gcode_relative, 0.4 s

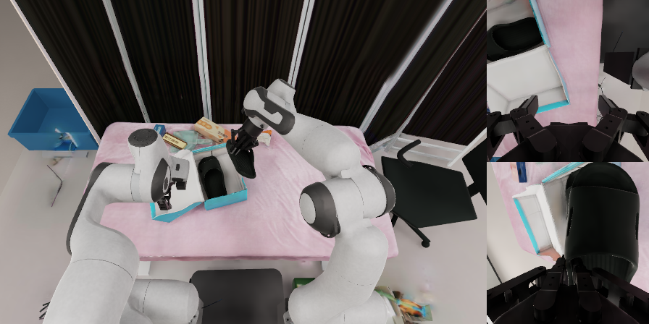R 560 48 262, -30 52 -80, 0 -84 -54, 9. L 332 259 306, 2 0 -100, -100 -2 -2, 85. Camera -83 18 1171, 54 0 -84, 3 -100 2

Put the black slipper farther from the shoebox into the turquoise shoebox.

T1 G91 G1 X-0.1 Y38.2 Z-14.0 A1.9 B1.7 C0.7 S0.3
